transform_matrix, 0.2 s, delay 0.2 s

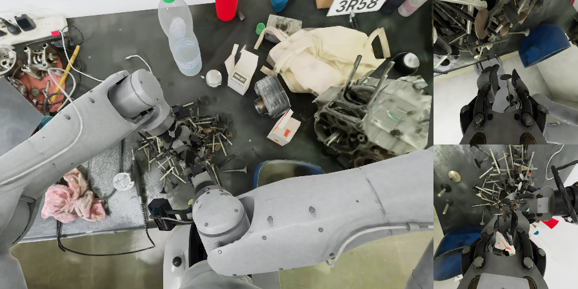R 320 24 191, 44 24 -86, 84 23 49, 24. L 361 20 129, -53 -44 -72, 21 -89 40, 24. Camera 289 -30 755, 17 -1 -99, -10 -99 -1
right matrix: -0.320 0.839 0.439 0.320 0.942 0.232 0.243 0.024 0.102 0.491 -0.865 0.191; gripper: 0.024
left matrix: 0.819 0.210 -0.533 0.361 -0.060 -0.894 -0.444 0.020 -0.570 0.396 -0.720 0.129; gripper: 0.024

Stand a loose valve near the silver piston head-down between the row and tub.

right matrix: -0.321 0.841 0.436 0.321 0.941 0.234 0.244 0.024 0.103 0.488 -0.867 0.189; gripper: 0.000
left matrix: 0.819 0.210 -0.534 0.361 -0.060 -0.894 -0.444 0.021 -0.571 0.396 -0.720 0.128; gripper: 0.000
